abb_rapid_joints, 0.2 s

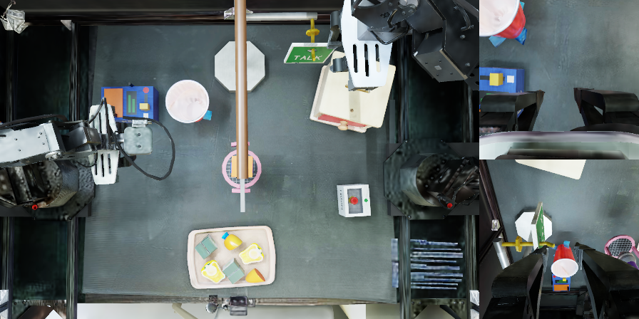R joints -36 3 -23 1 107 145, 207 -159 339, 2 4 -100, -100 -2 -2, 27. L joints 19 -29 45 -3 58 16, 75 236 152, 2 -26 -97, -100 -7 0, 32. Camera 19 -3 861, 4 0 -100, 0 -100 0
T_ROB_R: MoveAbsJ [-35.6,3.0,-23.5,1.3,107.2,144.6], vmax, fine, tool0;
T_ROB_R: g_MoveTo 26.8;
T_ROB_L: MoveAbsJ [19.4,-28.6,45.1,-3.3,58.2,16.2], vmax, fine, tool0;
T_ROB_L: g_MoveTo 31.6;

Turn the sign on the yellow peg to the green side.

T_ROB_R: MoveAbsJ [-35.8,-1.6,-17.4,1.3,106.1,144.4], vmax, fine, tool0;
T_ROB_R: g_MoveTo 27.7;
T_ROB_L: g_MoveTo 31.1;
